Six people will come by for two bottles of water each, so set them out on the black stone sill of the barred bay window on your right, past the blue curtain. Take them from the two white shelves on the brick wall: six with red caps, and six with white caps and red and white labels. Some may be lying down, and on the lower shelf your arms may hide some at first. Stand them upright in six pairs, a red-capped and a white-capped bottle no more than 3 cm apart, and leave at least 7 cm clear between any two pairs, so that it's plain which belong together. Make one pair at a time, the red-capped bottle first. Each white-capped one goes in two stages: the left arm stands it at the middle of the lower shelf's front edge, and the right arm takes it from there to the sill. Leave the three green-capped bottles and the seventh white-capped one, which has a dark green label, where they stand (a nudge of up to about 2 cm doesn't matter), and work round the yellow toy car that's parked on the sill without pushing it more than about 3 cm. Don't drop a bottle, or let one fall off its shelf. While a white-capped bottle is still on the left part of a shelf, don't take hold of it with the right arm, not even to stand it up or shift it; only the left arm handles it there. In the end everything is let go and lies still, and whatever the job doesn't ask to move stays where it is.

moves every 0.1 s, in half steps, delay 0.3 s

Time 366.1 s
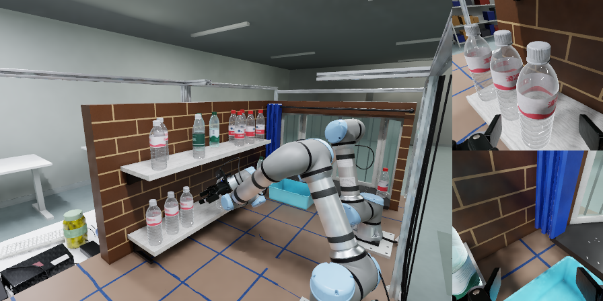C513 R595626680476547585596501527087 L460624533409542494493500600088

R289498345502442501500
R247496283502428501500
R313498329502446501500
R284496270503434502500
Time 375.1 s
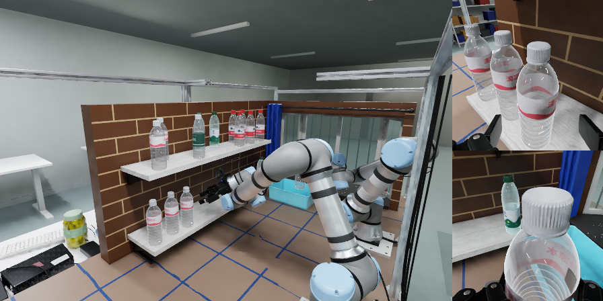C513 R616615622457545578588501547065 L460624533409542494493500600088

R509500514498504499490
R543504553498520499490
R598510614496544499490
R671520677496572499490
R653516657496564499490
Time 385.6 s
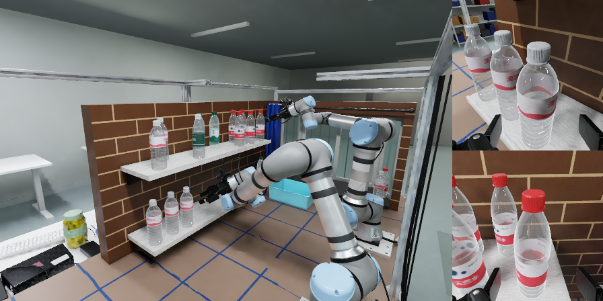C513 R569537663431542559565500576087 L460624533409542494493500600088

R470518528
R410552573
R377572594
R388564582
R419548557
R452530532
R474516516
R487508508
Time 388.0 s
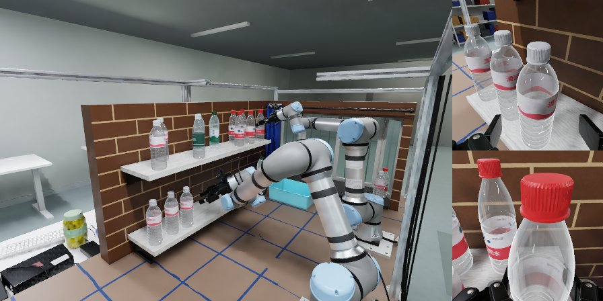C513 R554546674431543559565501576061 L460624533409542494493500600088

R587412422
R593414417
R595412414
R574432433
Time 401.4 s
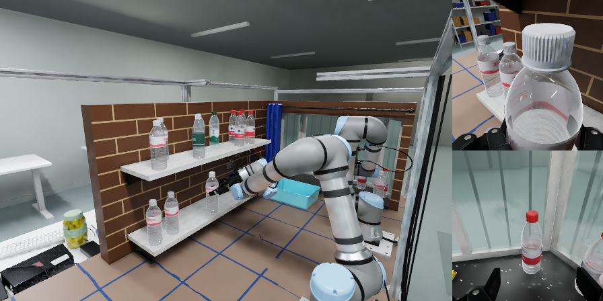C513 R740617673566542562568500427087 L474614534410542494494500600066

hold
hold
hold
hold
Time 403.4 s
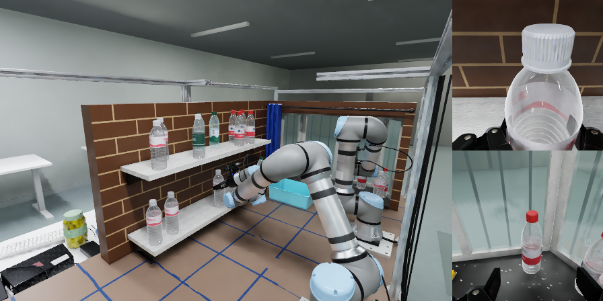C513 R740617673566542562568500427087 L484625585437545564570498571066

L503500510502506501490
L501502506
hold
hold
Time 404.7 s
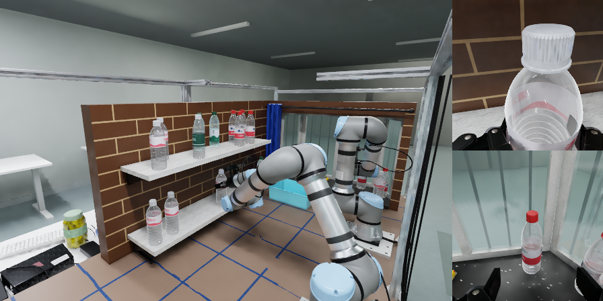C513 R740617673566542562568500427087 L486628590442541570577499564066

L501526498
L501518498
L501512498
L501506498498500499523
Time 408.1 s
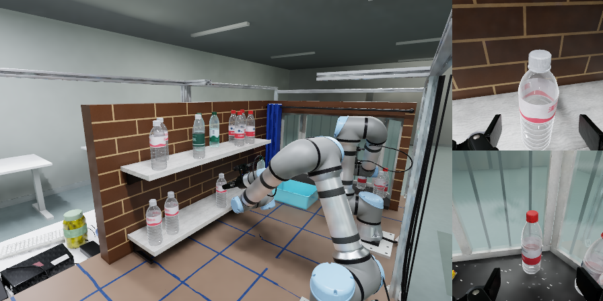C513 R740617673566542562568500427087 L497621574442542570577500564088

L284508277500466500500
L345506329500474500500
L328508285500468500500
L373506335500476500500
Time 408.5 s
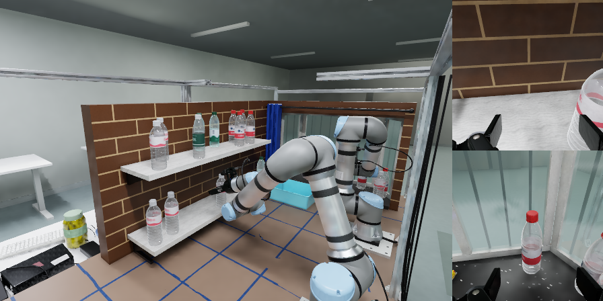C513 R740617673566542562568500427087 L474623555434542562569500573088

L364506299500472500500
L375506295500472500500
L395504314499476502500
L427502362499482502500
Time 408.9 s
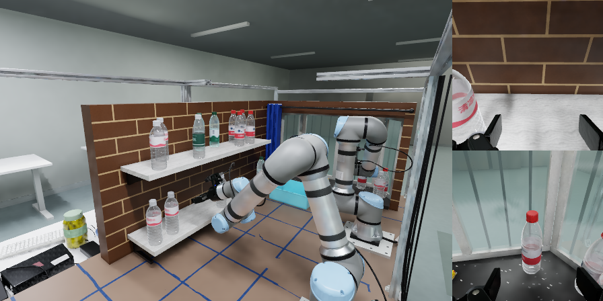C513 R740617673566542562568500427087 L455624532427542554560499580088

L457500414499488502500
L479498455500494500500
L491498479
L497498490
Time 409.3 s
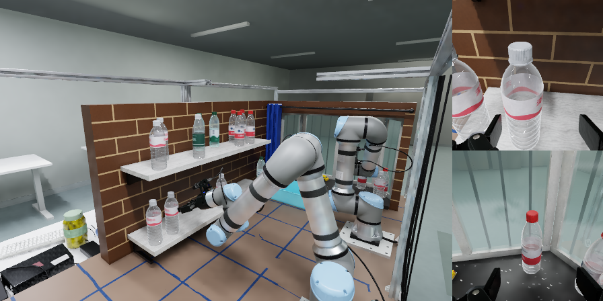C513 R740617673566542562568500427087 L443625511423542547552500586088

L498498496
hold
hold
hold
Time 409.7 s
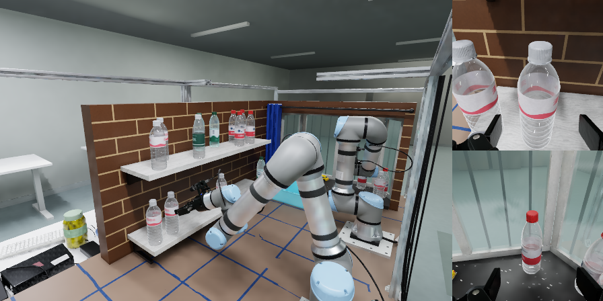C513 R740617673566542562568500427087 L441624509422542546551500586088

R492500507500498500500
R466502522499490502500
R426502547499480502500
R373502576497466500500
R315504600497450500500
R252504616497436500500
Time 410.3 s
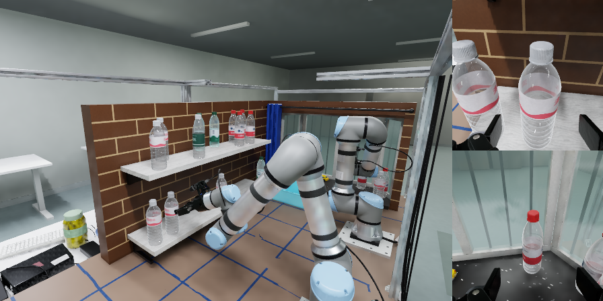C513 R739617674565542563569500428087 L441624508422543546551500586088

R291504593499446502500
R242504592499436502500
R305504563500454500500
R242506562500440500500
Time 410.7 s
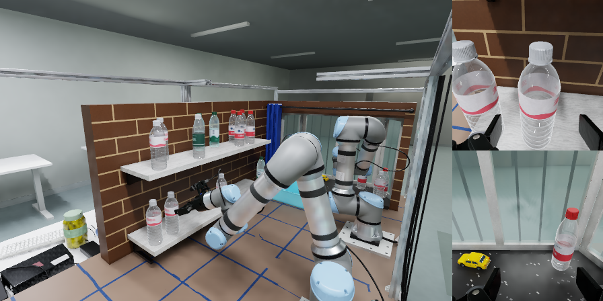C513 R715618687550543575583500444087 L441624509422542546551500586088

R298504543500454500500
R222506537500438500500
R282504524500452500500
R199506508498434499500
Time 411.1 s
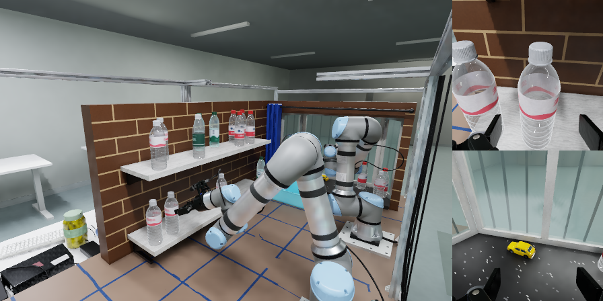C513 R692618694534543583592500462087 L441624509422542546551500586088

R264504501498448499500
R182506473498430499500
R252506473500446500500
R175508436500430500500
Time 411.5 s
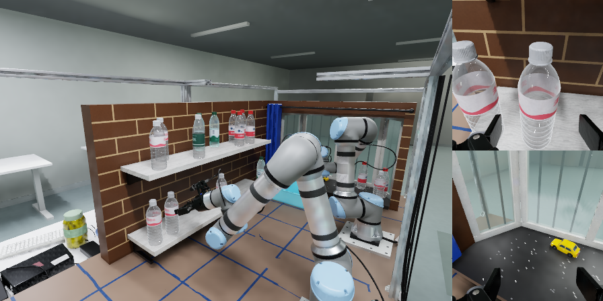C513 R658619698511544589599500487087 L441624509422542546551500586088

R248506442500446500500
R174508398500430500500
R249506413500446500500
R183508360500428500500
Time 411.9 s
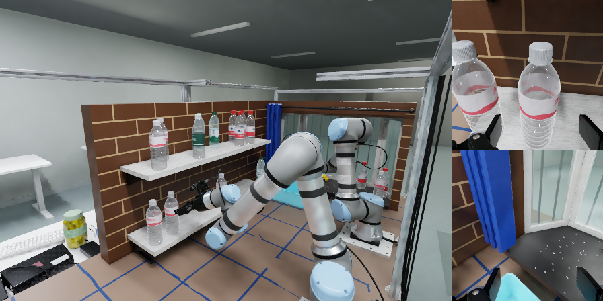C513 R624620693488544589599500513087 L441624509422542546551500586088

R259506383500444500500
R202508324500430500500
R275506358500446500500
R227510298502432501500
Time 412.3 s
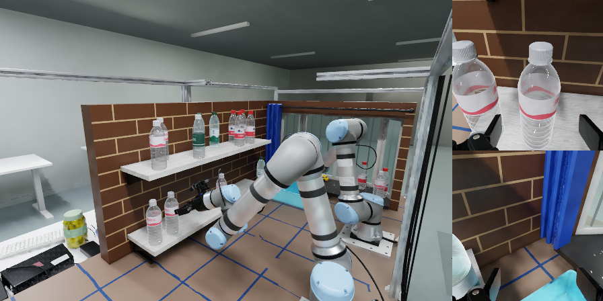C513 R589621681466544583592500538087 L441624509422542546551500586088

R294508337502448501500
R258510279502436501500
R318506325502452501500
R292506269502440501500
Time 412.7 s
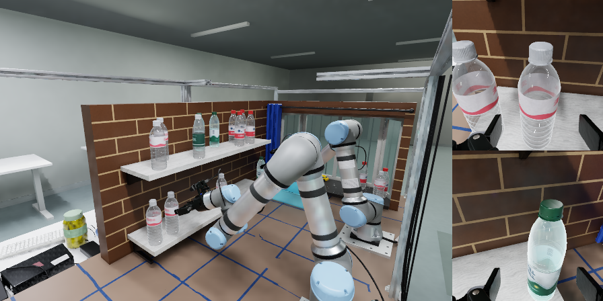C513 R559622661446544572580500561087 L441624509422542546551500586088

R346504321500454500500
R328506270499444502500
R374506324500458500500
R363506281500452503500
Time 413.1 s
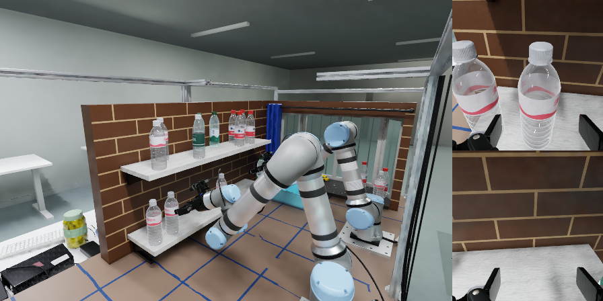C513 R534623637431543558564500577087 L441624509422542546551500586088

R365508260502448501500
R394506303502458501500
R403504300502458501500
R421504323502464501500
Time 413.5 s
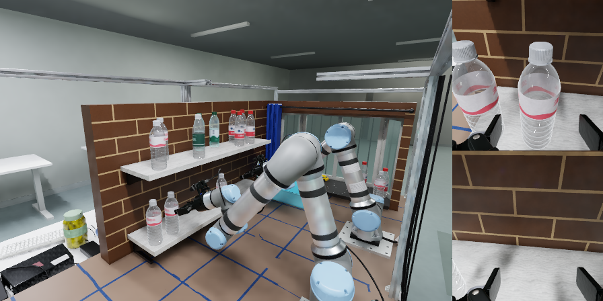C513 R518624613421543543548500588087 L441624509422542546551500586088

R440504355500472500500
R458502398500480500500
R476502438500488500500
R488500466500494500500
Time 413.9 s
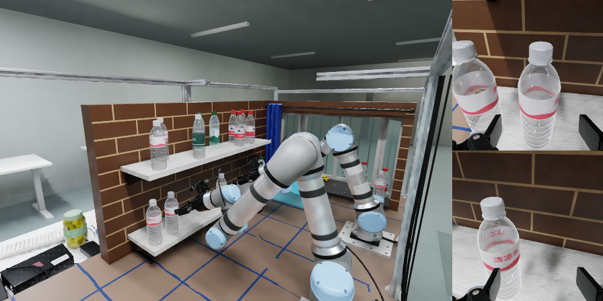C513 R507624592415543531534500594087 L441624509422542546551500586088

R493500482
R496500492
R498500496
hold
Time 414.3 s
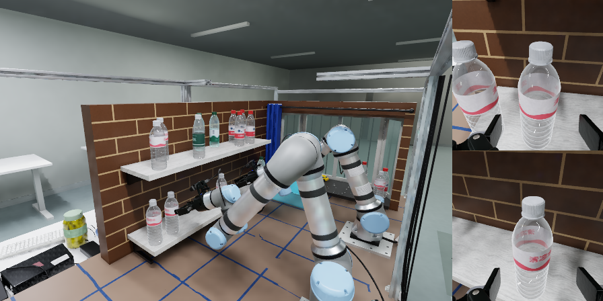C513 R504624583413543525528500596087 L441624509422542546551500586088

hold
hold
hold
R476510509
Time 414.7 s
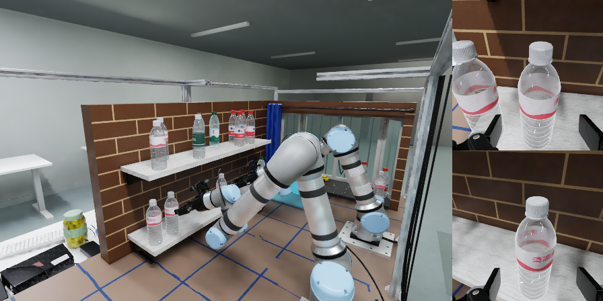C513 R503625582413543525527500596087 L441624509422542546551500586088

R423532523
R374558537
R363566538
R389554530
R427538518
R460522510
R481510506
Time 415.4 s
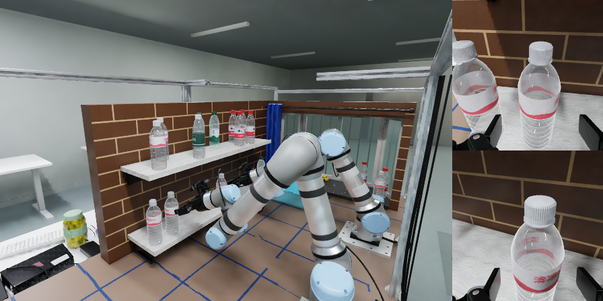C513 R489631586413543525527500596087 L441624509422542546551500586088

R490506503
R497502500
hold
hold
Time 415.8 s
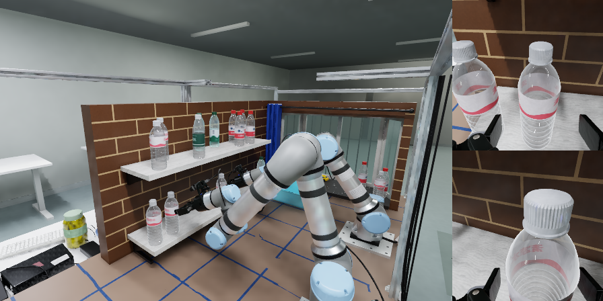C513 R485633587413543525527500596087 L441624509422542546551500586088

hold
R500500500500500500460
R500500500500500500460
R500500500500500500460
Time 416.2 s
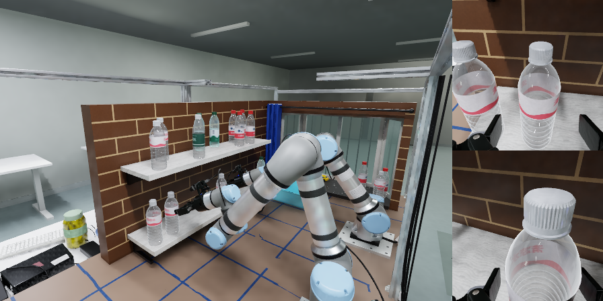C513 R484633587413543525527500596087 L441624509422542546551500586088

hold
R500500500500500500460
R500500500500498500460
R507482498500498500460
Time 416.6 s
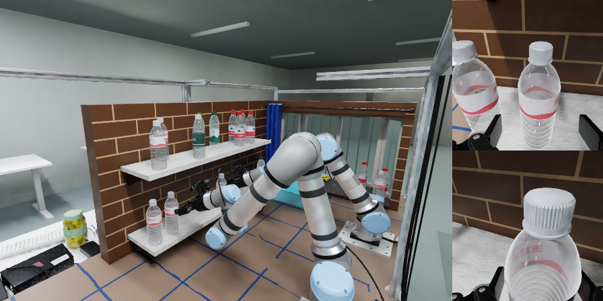C513 R484633587413543525527500596067 L441624509422542546551500586088

R512464497500500500460
R545442489
R577422482
R605410475
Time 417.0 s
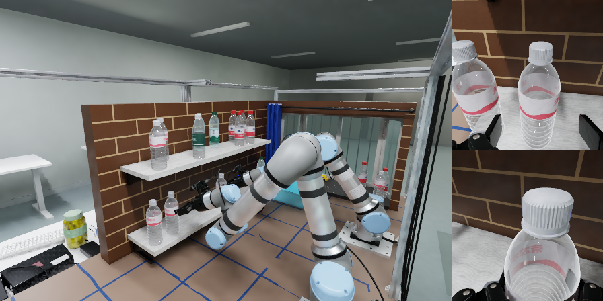C513 R484633587413543524527500596066 L441624509422542546551500586088

R623406471
R634404466
R638404464
R640404464
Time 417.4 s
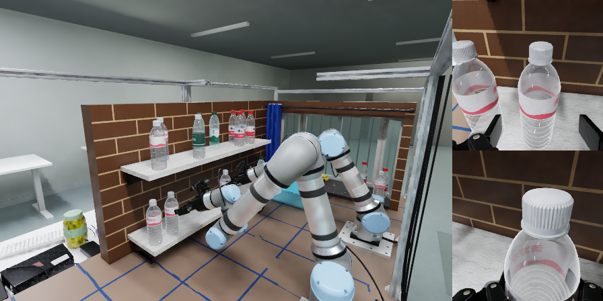C513 R494624584413543525527500596066 L441624509422542546551500586088

R640404464
R640404464
R640404464
R640404464
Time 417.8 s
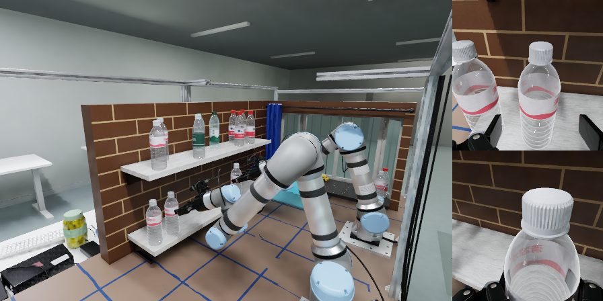C513 R510613580413543525527500596066 L441624509422542546551500586088

R640404464
R607428472
R573450482
R541472491
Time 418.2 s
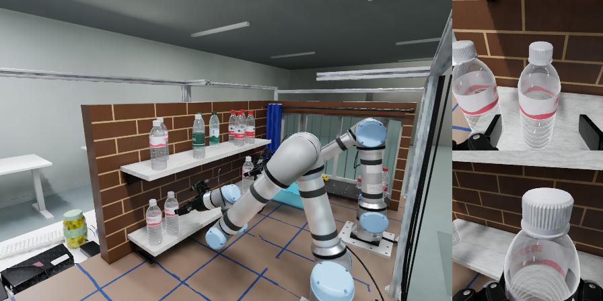C513 R525603576413543525527500596065 L441624509422542546551500586088

R521484495
R510490500
R504494501
R502496501
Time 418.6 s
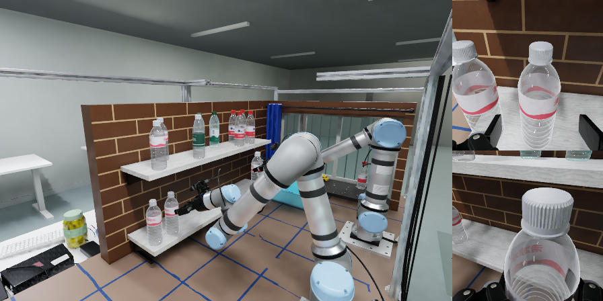C513 R536596573413543525527500596065 L441624509422542546551500586088

hold
hold
hold
hold
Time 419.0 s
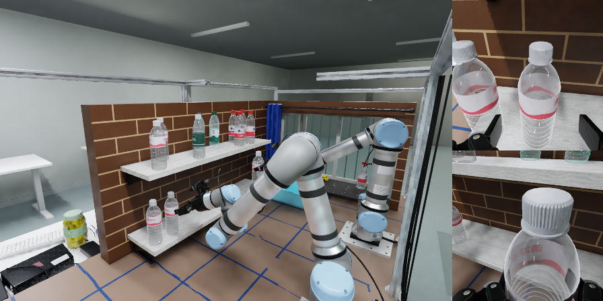C513 R537595573413543525527500596065 L441624509422542546551500586088

R499502512
R504508542500508500490
R512518593500518500490
R527528653500530500490
R548540719498544499490
R578554780498558499490
R569546731498548499490
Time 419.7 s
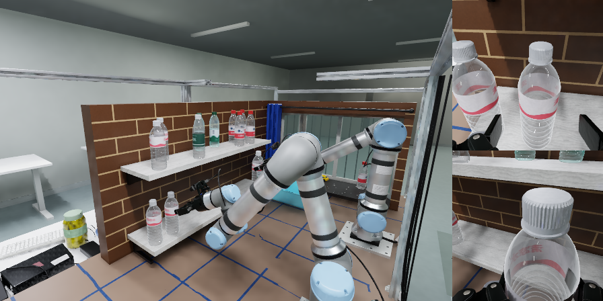C513 R537596580414542529531500595065 L441624509422542546551500586088

R602554768498556499490
R582540696498542499490
R625552745498554499490
R602540686500542500490
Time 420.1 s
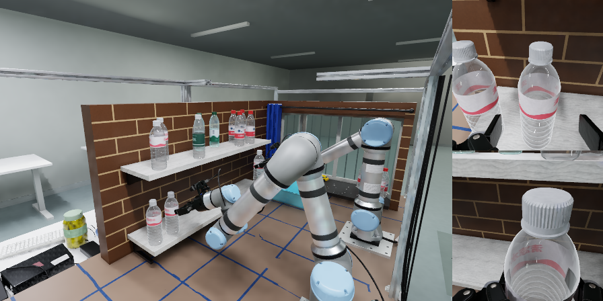C513 R545602609422543546550500586065 L441624509422542546551500586088

R655554742500556500490
R626542686500544500490
R690556738498560499490
R654544682498546499490
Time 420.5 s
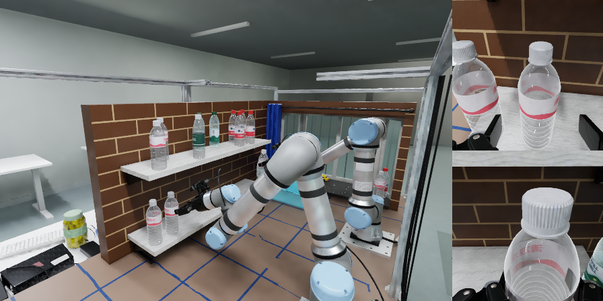C513 R558607636433543560567500575065 L441624509422542546551500586088

R726558727498562499490
R680546671498548499490
R757560708500564500490
R704548654500550500490
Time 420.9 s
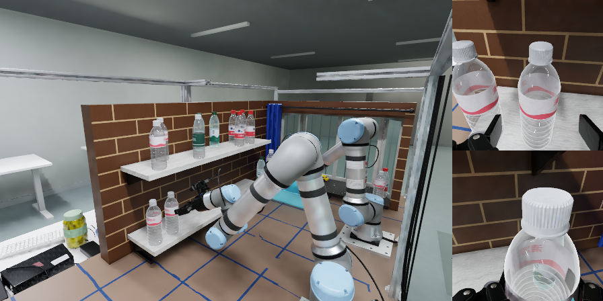C513 R577613662447543573581500558065 L441624509422542546551500586088

R785560679500566500490
R724548631500552500490
R805560646500566500490
R738548605500550500490
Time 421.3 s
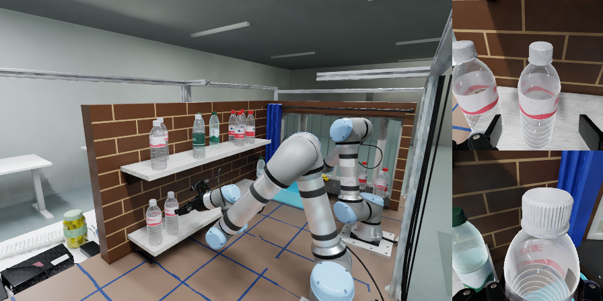C513 R604619684466543584593500538065 L441624509422542546551500586088

R817560608500566500490
R747546576500550500490
R820558571500564500490
R748544547500548500490
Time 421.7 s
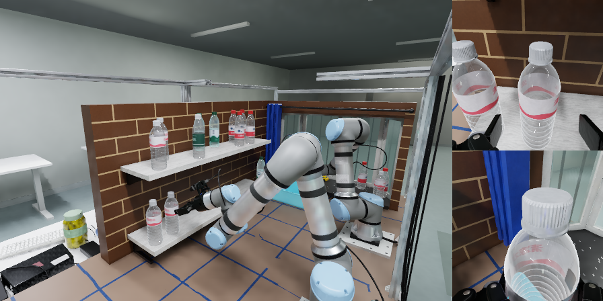C513 R636625701487543589599500514065 L441624509422542546551500586088

R814554534500562500490
R741542520500546500490
R801552502500558500490
R727540495500544500490
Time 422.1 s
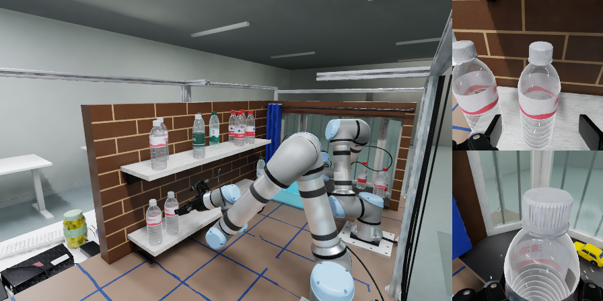C513 R670631709509543590600500491065 L441624509422542546551500586088

R778548475500554500490
R709538475500542500490
R751544455500550500490
R769548434500554500490
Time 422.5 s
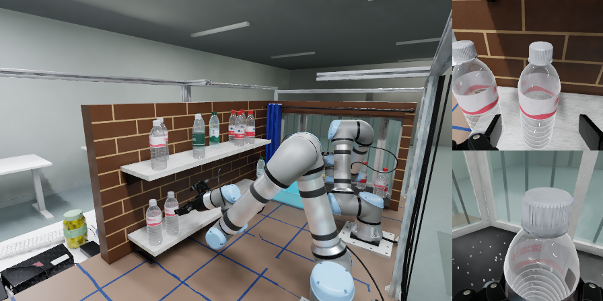C513 R699636710526543587596499472065 L441624509422542546551500586088

R719538442500544500490
R721540429500546500490
R701536424500542500490
R681534425500538500490
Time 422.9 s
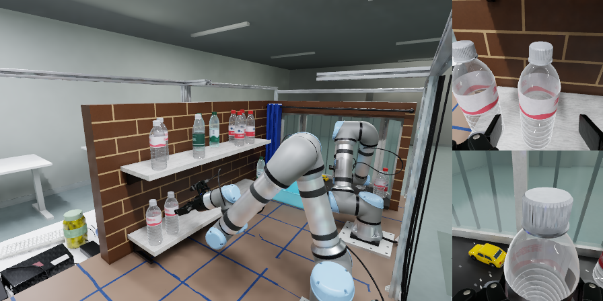C513 R732641705545542579587499451065 L441624509422542546551500586088

R643528436500530500490
R595520455499522502490
R556512471499512502490
R529508484499508502490
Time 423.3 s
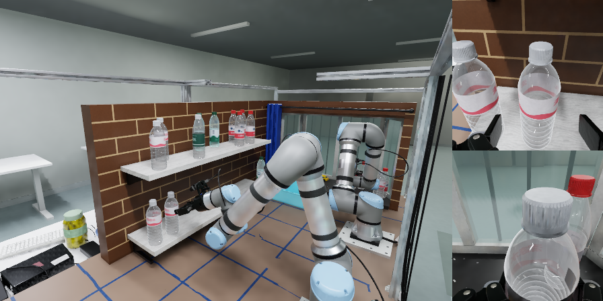C513 R756645696557542570578499437065 L441624509422542546551500586088

R513504492
R506504495
R502504497
hold
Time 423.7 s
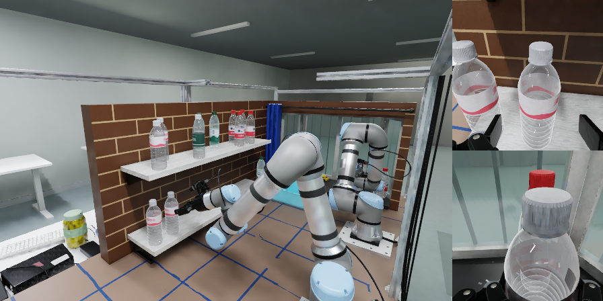C513 R762646693561542567574499433065 L441624509422542546551500586088

hold
hold
hold
hold
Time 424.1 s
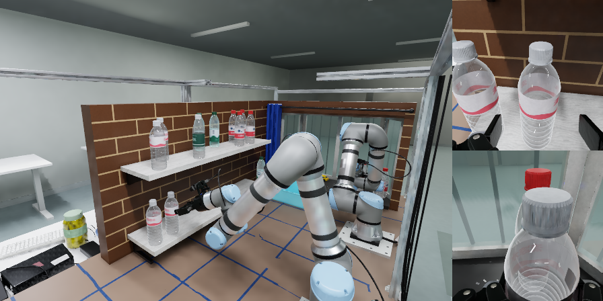C513 R763647693561543566574499432065 L441624509422542546551500586088

R500506503
R502512507
R502514507
R504512508
R502508507
R501504506
R500502503501498498522
R499500502500498500522
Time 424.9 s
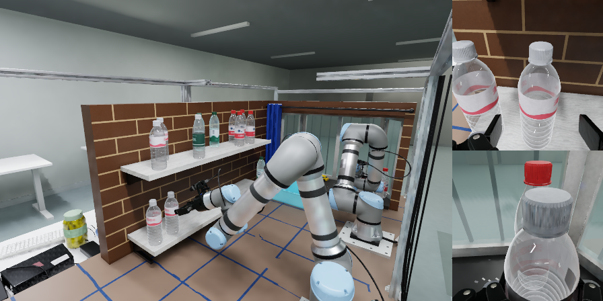C513 R763649693561543566574499432065 L441624509422542546551500586088

R499500502500498500522
R499500502500500500522
R474476471500500500522
R450450443500500500509
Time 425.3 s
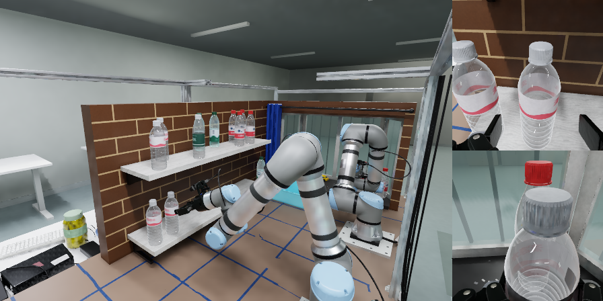C513 R763649693561543567574499433065 L441624509422542546551500586088

R425426416
R407410400
R424426417
R446448441
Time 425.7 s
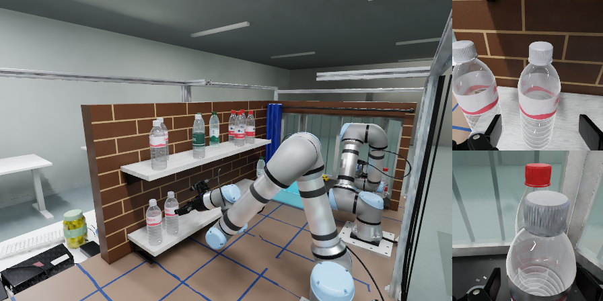C513 R760645690561543567574499433087 L441624509422542546551500586088

R468470466
R483484483
R491492491
R495496496
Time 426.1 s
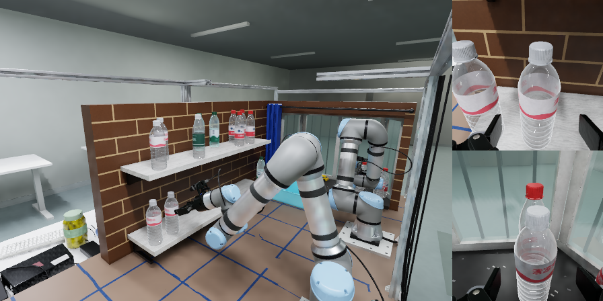C513 R751637680561543567574499433087 L441624509422542546551500586088

hold
hold
R503502502
R503502502
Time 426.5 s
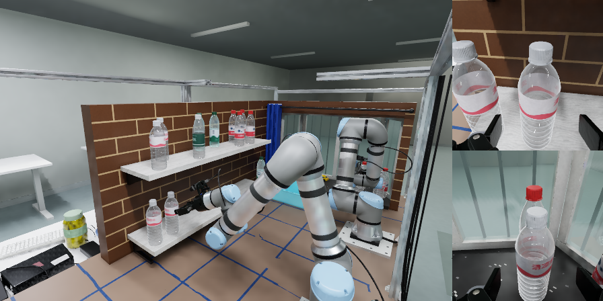C513 R750636679561543567574500433087 L441624509422542546551500586088

R500502510
R487500528499492502500
R468496558497482500500
R437492593494470501500
R406484629490456500500
R369474659487444501500
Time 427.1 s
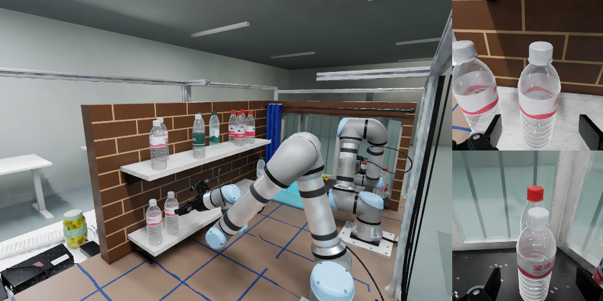C513 R749636681560543568575500434087 L441624509422542546551500586088

R330462685484432501500
R357468648487444501500
R324456656487436501500
R284442659488426499500
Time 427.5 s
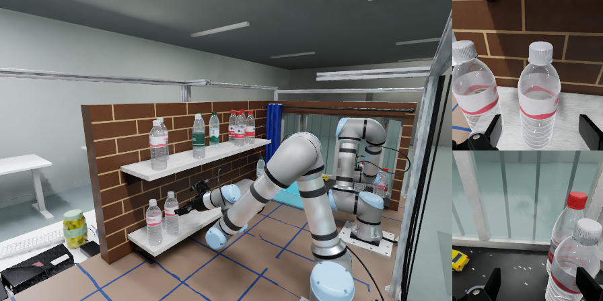C513 R737634697546546576586497449087 L441624509422542546551500586088

R319452625490440500500
R273434631490428500500
R228416628490420500500
R275428598493434500500
